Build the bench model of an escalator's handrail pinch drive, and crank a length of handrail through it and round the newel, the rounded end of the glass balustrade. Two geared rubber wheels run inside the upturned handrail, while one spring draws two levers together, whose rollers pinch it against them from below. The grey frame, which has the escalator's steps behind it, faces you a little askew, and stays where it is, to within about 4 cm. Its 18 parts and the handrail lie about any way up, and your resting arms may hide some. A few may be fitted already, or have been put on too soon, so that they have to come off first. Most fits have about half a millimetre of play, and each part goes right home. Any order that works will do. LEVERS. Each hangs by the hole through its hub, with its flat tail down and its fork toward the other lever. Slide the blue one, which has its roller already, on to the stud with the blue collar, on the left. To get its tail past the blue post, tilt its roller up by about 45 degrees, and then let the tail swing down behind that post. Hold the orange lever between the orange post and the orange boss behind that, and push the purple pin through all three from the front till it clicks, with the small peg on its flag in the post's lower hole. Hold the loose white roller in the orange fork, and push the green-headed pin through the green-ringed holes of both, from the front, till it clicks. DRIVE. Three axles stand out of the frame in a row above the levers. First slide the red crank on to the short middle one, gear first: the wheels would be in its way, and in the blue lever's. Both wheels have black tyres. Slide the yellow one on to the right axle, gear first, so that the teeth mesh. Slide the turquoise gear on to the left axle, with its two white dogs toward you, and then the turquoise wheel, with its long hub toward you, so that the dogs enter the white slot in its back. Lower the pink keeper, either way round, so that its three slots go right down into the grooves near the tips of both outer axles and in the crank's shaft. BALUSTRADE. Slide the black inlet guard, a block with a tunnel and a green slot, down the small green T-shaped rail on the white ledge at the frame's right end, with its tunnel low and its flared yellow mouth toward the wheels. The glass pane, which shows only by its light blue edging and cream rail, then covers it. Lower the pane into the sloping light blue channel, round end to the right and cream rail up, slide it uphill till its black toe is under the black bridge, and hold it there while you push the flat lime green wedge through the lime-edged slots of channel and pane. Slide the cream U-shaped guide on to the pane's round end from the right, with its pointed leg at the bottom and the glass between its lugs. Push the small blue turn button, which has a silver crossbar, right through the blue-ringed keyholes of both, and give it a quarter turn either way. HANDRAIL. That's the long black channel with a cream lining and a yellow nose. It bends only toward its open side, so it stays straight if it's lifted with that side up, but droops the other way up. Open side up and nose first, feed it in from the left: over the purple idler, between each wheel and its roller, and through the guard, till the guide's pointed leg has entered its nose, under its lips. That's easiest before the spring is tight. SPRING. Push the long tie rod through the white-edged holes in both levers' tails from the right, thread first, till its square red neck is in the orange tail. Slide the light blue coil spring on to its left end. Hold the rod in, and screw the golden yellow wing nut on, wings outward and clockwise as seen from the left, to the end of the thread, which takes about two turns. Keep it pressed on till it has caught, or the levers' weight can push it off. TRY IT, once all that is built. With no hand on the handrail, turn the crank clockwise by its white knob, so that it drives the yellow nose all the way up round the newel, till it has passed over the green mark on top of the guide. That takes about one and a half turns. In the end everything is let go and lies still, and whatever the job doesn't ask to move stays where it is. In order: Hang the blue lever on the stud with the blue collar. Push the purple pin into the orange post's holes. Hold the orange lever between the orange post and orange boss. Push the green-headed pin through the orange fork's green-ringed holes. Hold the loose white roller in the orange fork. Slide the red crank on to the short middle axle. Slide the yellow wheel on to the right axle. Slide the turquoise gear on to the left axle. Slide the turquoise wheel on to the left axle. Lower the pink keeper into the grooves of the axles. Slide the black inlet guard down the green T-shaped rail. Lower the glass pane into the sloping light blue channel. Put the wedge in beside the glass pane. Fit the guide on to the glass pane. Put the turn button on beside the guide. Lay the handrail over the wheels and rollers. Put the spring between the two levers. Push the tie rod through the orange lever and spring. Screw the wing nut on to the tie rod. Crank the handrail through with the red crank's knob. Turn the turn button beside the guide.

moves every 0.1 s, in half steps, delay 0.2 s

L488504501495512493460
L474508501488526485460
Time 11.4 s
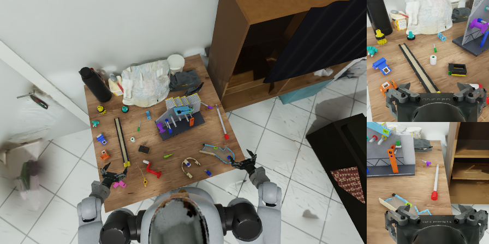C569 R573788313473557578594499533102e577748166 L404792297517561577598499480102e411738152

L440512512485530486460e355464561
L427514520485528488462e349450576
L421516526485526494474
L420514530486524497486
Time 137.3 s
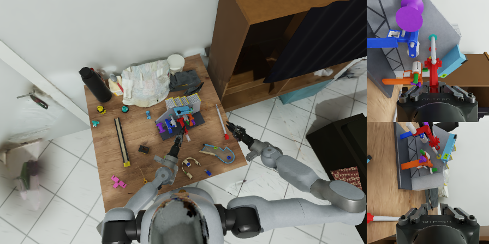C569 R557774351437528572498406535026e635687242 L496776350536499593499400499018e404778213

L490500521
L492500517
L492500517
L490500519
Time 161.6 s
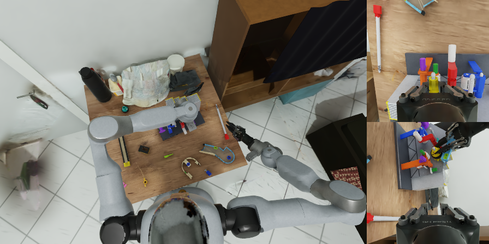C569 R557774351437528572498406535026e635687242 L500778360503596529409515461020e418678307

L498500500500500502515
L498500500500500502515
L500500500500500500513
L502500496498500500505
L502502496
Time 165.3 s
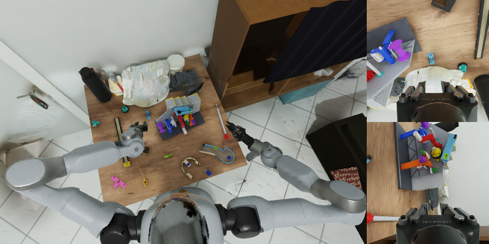C569 R557774351437528572498406535026e635687242 L435764349494576565400501490034e367667263

L456518493504502504500
L444516500507506507500
L426528496507506509500
L456518497503502506500
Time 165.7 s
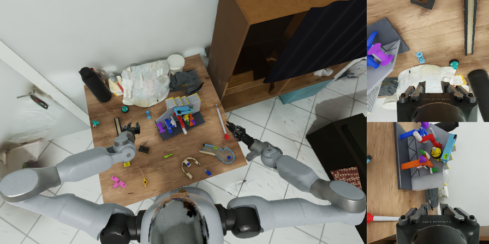C569 R557774351437528572498406535026e635687242 L424767349493572569400496494034e361672254

L456520497503502506500
L443520502509506509500
L424534496507504509500
L454520499
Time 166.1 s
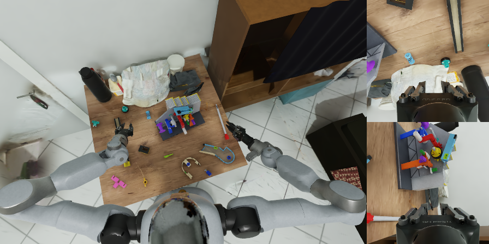C569 R557774351437528572498406535026e635687242 L414771349492568573400491498034e356679244

L452520501504500504500
L441520504507504509500
L426536498505502509500
L454522499
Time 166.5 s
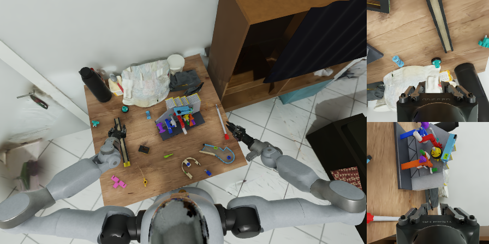C569 R557774351437528572498406535026e635687242 L403775350491564577401486501034e353689232

L454522501504502504500
L443522504507506509500
L423536502505502509500e511560439
L450522501503500506500e505520474
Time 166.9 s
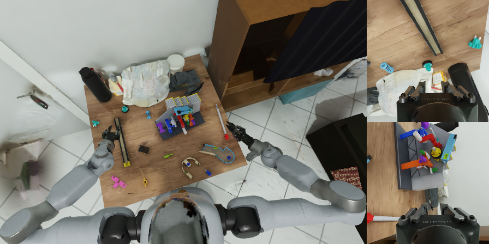C569 R557774351437528572498406535026e635687242 L393779350491560579402480504034e352703219

L451522503503500506500
L445526504507502509500
L425538502505502511500
L452526499501502506500
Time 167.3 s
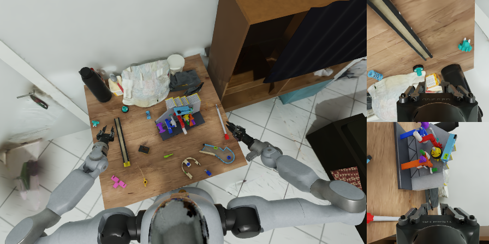C569 R557774351437528572498406535026e635687242 L383784351490557582403475505034e353710211

L450526501503500508500
L443528506505502511500
L430548501503502510500
L454530501501502506500
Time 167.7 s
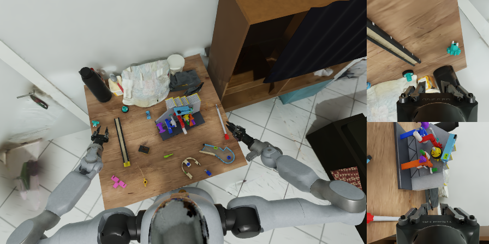C569 R557774351437528572498406535026e635687242 L373789351488553584405469506034e354710210

L454532501501502508500
L447534506503502510500
L435544503501500510500
L454530501501500506500e499506514
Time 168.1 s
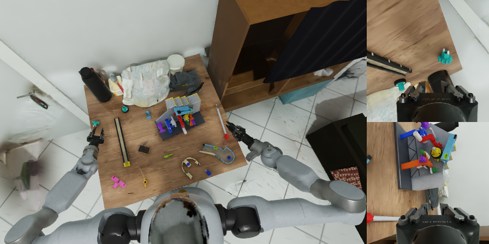C569 R557774351437528572498406535026e635687242 L362797352487550586407463507034e353709213

L467528505
L473528507500500502500
L471528507
L477520510502500502500
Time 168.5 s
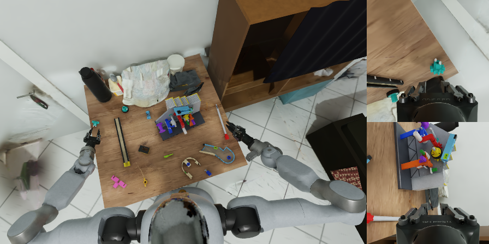C569 R557774351437528572498406535026e635687242 L355802353486549586408461508034e353711215

L481518506
L484516502
L488510503
L490510503
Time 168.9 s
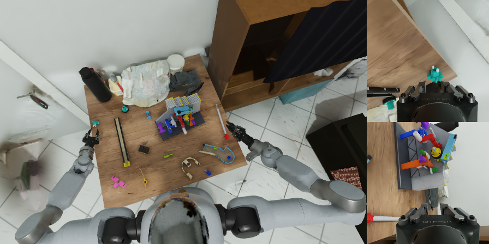C569 R557774351437528572498406535026e635687242 L351806355486548586409460507034e355719214

L492512503
L490512503
L492510501
L494506499
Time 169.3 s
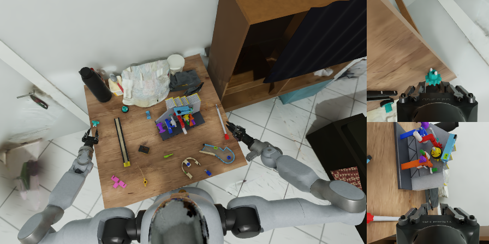C569 R557774351437528572498406535026e635687242 L350808356486548586409460507034e355721214

L498504500
hold
hold
hold
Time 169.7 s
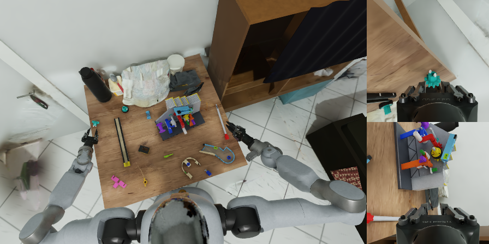C569 R557774351437528572498406535026e635687242 L349808356486548586409460507034e356723214

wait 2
L497510514500500502500
L495518526
L493518527
L492510517
L493506513
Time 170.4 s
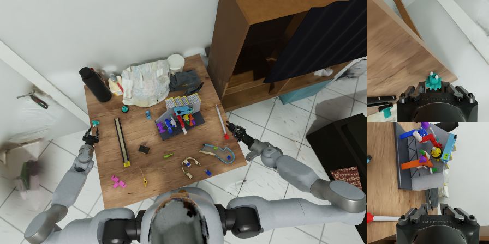C569 R557774351437528572498406535026e635687242 L349811359486548586409459508034e357727214

L495508513
L495508513
L495508512
L497506512
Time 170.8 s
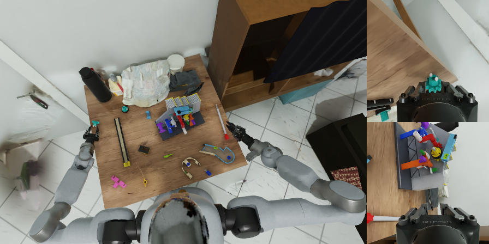C569 R557774351437528572498406535026e635687242 L348813362485548586409459508034e359732216

L497504508
L497504506
L497506508
L499504508
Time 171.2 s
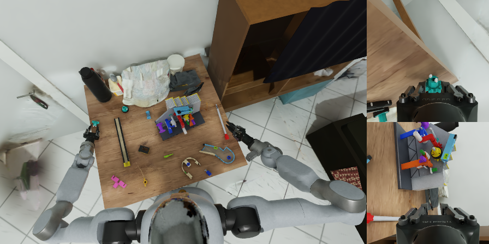C569 R557774351437528572498406535026e635687242 L347814364485548586409459507034e360734218

L498502504502498500466
L498500502502500502466
L500500500500500500477
L500500498498500500479
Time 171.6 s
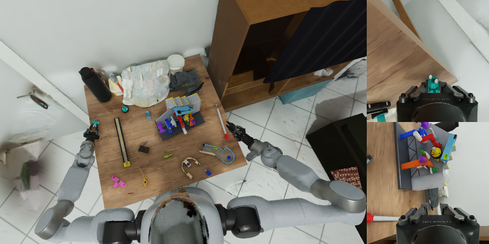C569 R557774351437528572498406535026e635687242 L347814365485548587409459507022e360736218

L500500498500500500479
L500500500500500500479
hold
hold
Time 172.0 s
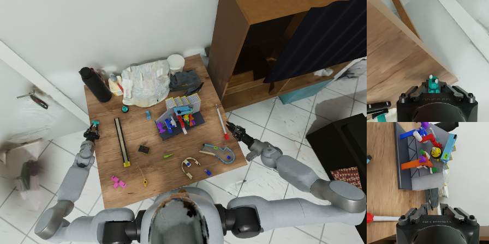C569 R557774351437528572498406535026e635687242 L347814365485548587409459507022e360736218

hold
hold
L500486500
L500470500
L519446474502496496490
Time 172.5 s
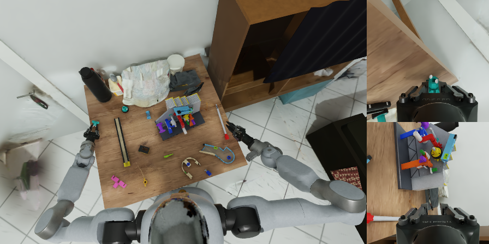C569 R557774351437528572498406535026e635687242 L347814365485548586409459507022e360734218

L542432448505492490490
L570450447504492482490
L579468460504490478490
L570478465504490478490
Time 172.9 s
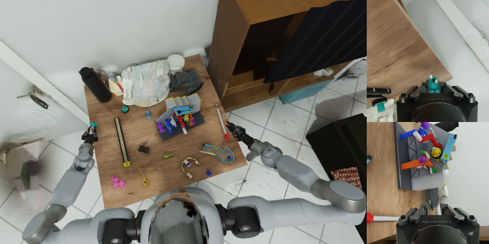C569 R557774351437528572498406535026e635687242 L350805358482548586407463501022e356724214

L570480467505490476490
L570478469505490474490
L567482473503490476490
L567482475503492476490
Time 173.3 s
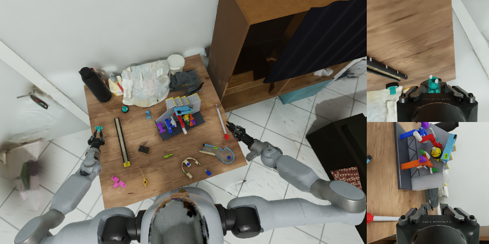C569 R557774351437528572498406535026e635687242 L363801350482549585403479492022e355718210

L571482473503492474490
L565484477503492476490
L567484479501494474490
L569484477501494472490
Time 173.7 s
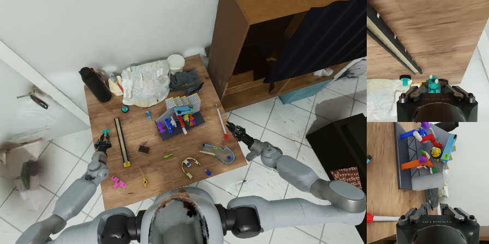C569 R557774351437528572498406535026e635687242 L377799343486551584401498485022e357719204

L563484479501494476490
L563486479499496474490
L569484479499496470490e508506481
L560486482501498476490
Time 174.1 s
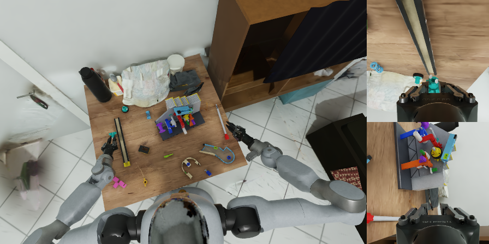C569 R557774351437528572498406535026e635687242 L388797339491554584403514481022e358722200

L562484485501498476490
L566486483499498470490
L558484486501498474490
L556486486499498476490
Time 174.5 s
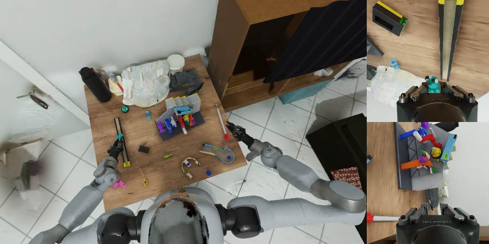C569 R557774351437528572498406535026e635687242 L401796335500556583408532478022e360724196

L566486483499500472490
L560486486501500476490
L558488486499500474490
L566488485497500470490
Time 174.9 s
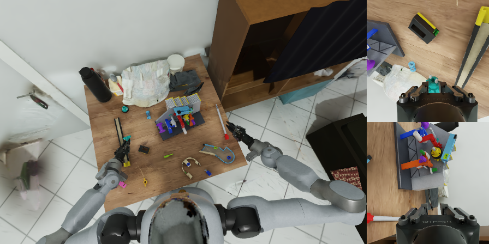C569 R557774351437528572498406535026e635687242 L413794332510556582415548477022e363727193

L556488488499502476490
L559488490499502476490
L566488487499502472490
L562488488499502474490
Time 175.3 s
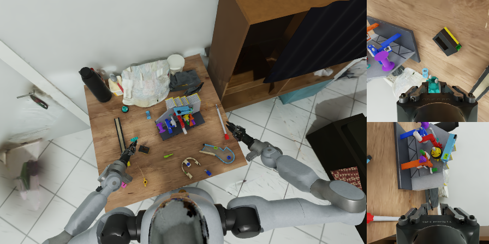C569 R557774351437528572498406535026e635687242 L426792329522555581427564476022e365730190

L560490488499502476490
L569486491499502474490
L570488489499502474490e510522503
L569486491498502478490e509524507
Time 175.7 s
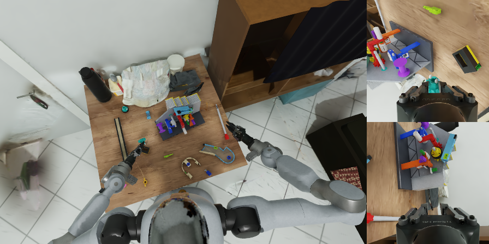C569 R557774351437528572498406535026e635687242 L439790326533551580440577476022e368735189

L571488492498504478490
L575484492499504476490
L547490495499502486490
L549490497499500490490
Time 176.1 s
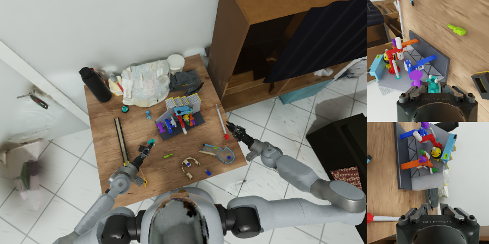C569 R557774351437528572498406535026e635687242 L452788324542546578451584476022e370740189

L562486501499500492490
L577482498499502490490
L550484499501502492490
L550488503
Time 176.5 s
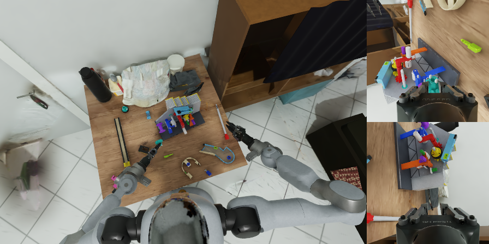C569 R557774351437528572498406535026e635687242 L463787324545544577458587475022e375747191

L559486508
L576480506
L550484505
L547482515
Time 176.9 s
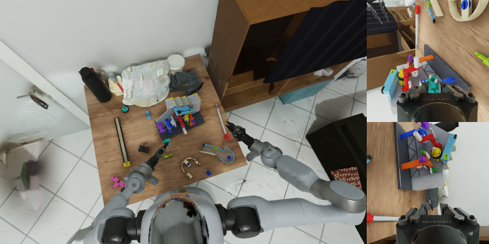C569 R557774351437528572498406535026e635687242 L474785324547543577459588476022e381757196

L553480528
L561476531
L540486522
L515490528
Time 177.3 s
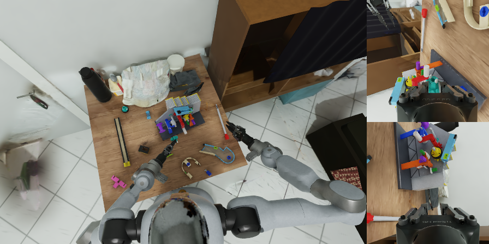C569 R557774351437528572498406535026e635687242 L485781328547543577459588476022e390767203

L500492534
L496490536
L495492530
L495494524
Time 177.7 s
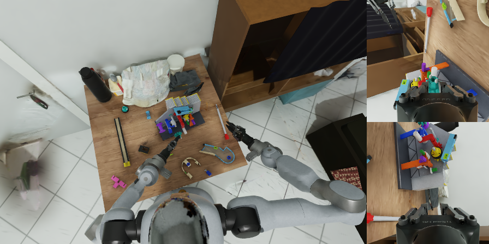C569 R557774351437528572498406535026e635687242 L489779333547543577460588476022e395772210

L494494519
L494494515
L496496516
L499496514
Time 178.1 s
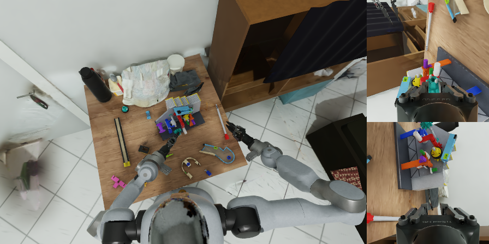C569 R557774351437528572498406535026e635687242 L488778337547543577459588476022e396774214

L497496514
L497496514
L497498510
L498498504
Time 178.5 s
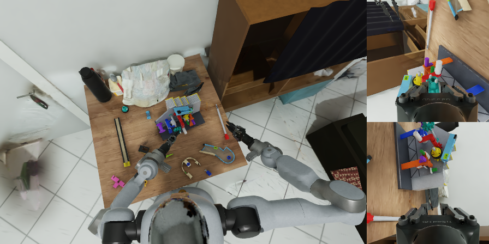C569 R557774351437528572498406535026e635687242 L488777340547543577459588476022e396774216

hold
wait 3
L498498504504500500490
L495498506508500501490
L493504507
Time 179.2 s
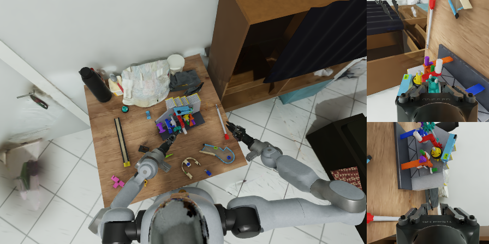C569 R557774351437528572498406535026e635687242 L488777340547542577460588477022e397774216

L493504509
L493500513
L495500513
L497500510
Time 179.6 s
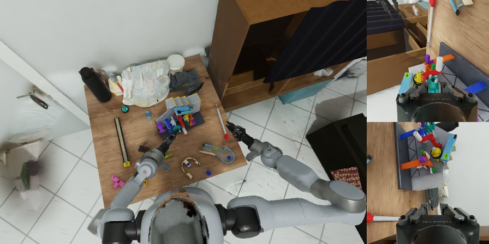C569 R557774351437528572498406535026e635687242 L487777342547540578459589479022e396774216

L497500510
L495500512
L495500510
L498500504
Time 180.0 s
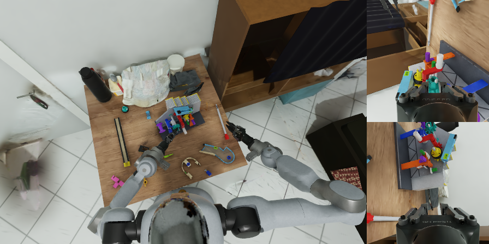C569 R557774351437528572498406535026e635687242 L486777344547540578459589479022e396774217

hold
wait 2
L492500515
L487500529
L482500538
